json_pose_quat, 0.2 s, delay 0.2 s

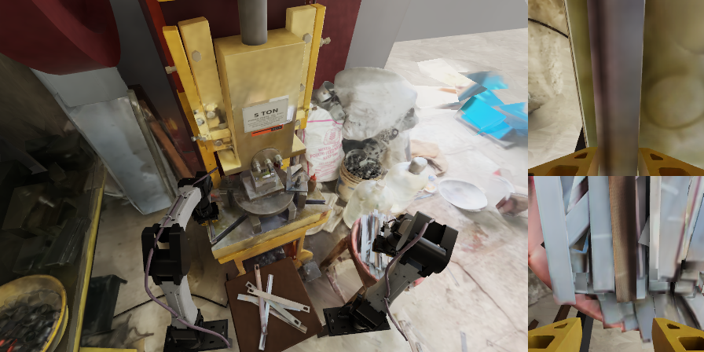R 236 -503 652, 5 -5 -100, -43 -90 2, 38. L 381 238 811, 0 0 -100, 22 -97 0, 20. Camera -64 29 1603, 64 -4 -77, -9 -100 -3
{"right": {"position": [0.236, -0.503, 0.652], "rotation": [0.018, 0.974, -0.222, 0.028], "gripper": 0.038}, "left": {"position": [0.381, 0.238, 0.811], "rotation": [0.001, 0.994, 0.113, -0.001], "gripper": 0.020}}

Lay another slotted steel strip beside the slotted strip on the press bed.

{"right": {"position": [0.236, -0.503, 0.651]}, "left": {"position": [0.383, 0.236, 0.796], "rotation": [0.001, 0.992, 0.122, -0.012], "gripper": 0.038}}
